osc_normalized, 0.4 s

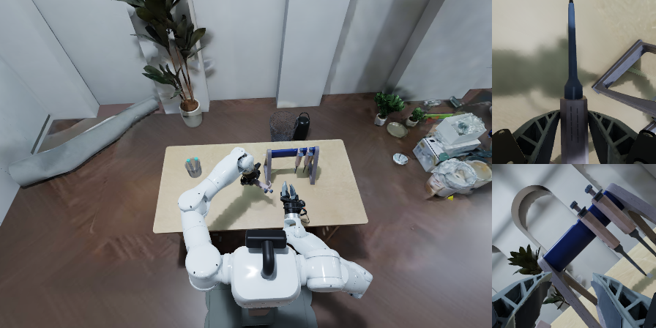R 467 -144 194, 99 4 14, 13 -68 -72, 43. L 519 24 141, 6 -26 -96, 75 -63 21, 28. Camera -183 43 1381, 55 2 -83, 2 -100 -1

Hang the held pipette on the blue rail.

[-0.077, 0.242, -0.029, 0.248, -0.028, -0.011, -0.13, 0.056, 0.039, 0.090, -0.161, 0.093, 0.417, 1.00]
